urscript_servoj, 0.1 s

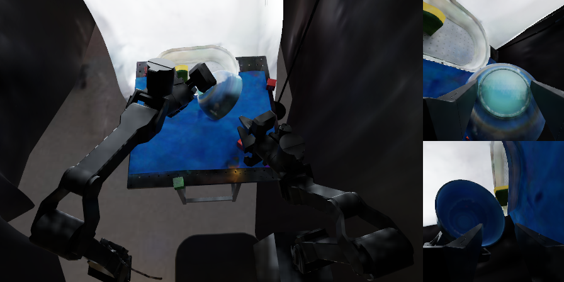R joints 14 84 19 55 -18 97, 352 -105 132, 83 53 -18, -25 6 -97, 38. L joints -25 97 72 -4 13 -53, 443 4 206, 68 -56 -48, 0 -65 76, 59. Camera -15 -3 817, 42 -2 -91, -6 -100 -1
servoj([0.2441, 1.4621, 0.3248, 0.9526, -0.3225, 1.6961]) # right
rq_move(143) # right
servoj([-0.4280, 1.6949, 1.2558, -0.0754, 0.2252, -0.9202]) # left
rq_move(79) # left

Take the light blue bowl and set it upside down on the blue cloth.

servoj([0.2298, 1.2969, 0.3716, 0.5778, -0.2999, 1.3139]) # right
rq_move(127) # right
servoj([-0.4699, 1.6620, 1.1642, -0.0668, 0.1290, -0.5967]) # left
rq_move(112) # left
